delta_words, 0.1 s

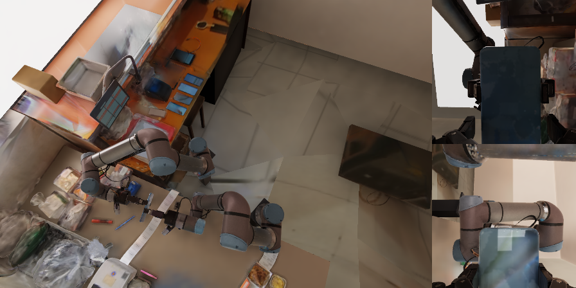R -362 1252 138, 97 5 -24, 4 -100 -3, 71. L -372 1252 102, -96 -9 26, -9 100 2, 88. Camera 1608, 0 93 36, 100 0 0

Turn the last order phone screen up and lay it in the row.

R left 9 up 5 away 10 tipaway 1 cw 1 tipleft 2 close 19 L right 21 down 3 near 5
